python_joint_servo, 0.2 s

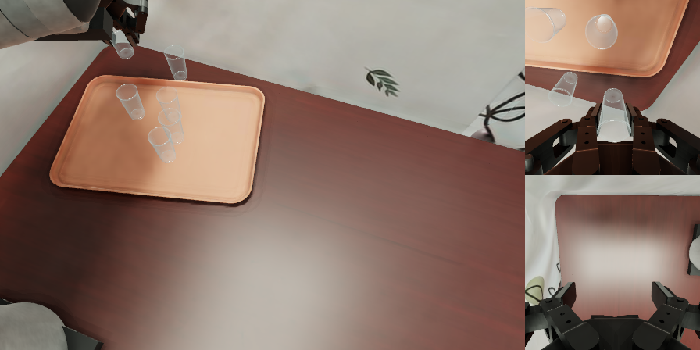R joints 0 -41 0 -153 0 112 44, 328 -309 316, 0 0 -100, -100 -1 0, 85. L joints -35 7 35 -159 -37 185 151, 443 395 95, 33 12 -94, -35 94 0, 28. Camera 89 29 494, 45 18 -88, 35 -94 -1
right.servo_j([0.003, -0.721, 0.004, -2.679, 0.005, 1.958, 0.773])
right.gripper.move(0.085)
left.servo_j([-0.605, 0.131, 0.610, -2.771, -0.652, 3.224, 2.641])
left.gripper.move(0.028)

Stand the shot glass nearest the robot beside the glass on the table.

left.servo_j([-0.151, 0.212, 0.165, -2.717, -0.645, 3.287, 2.651])
left.gripper.move(0.027)
